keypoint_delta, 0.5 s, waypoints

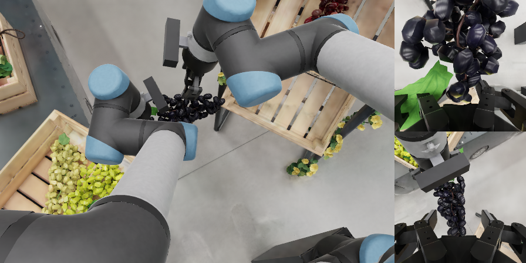R -25 630 408, -27 96 11, 2 -11 99, 68. L -133 814 372, 17 98 10, 46 2 -89, 47. Camera 1566, 0 92 40, 100 0 0

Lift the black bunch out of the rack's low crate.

R500500500500500501500500501 L459427511414501574460486508
